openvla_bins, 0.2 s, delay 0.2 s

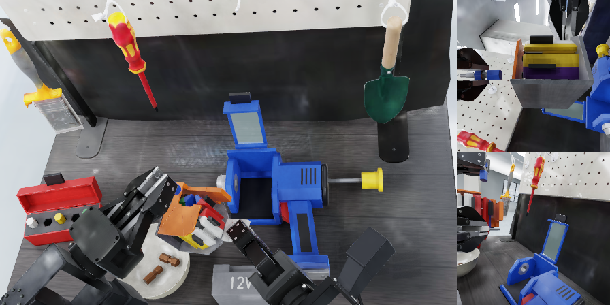R 18 112 751, -53 -54 65, 45 48 76, 7. L -88 41 697, 67 -73 15, -61 -42 67, 13. Camera 856, -19 -51 -84

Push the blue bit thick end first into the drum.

128 128 128 128 128 128 0 131 130 132 128 128 128 0
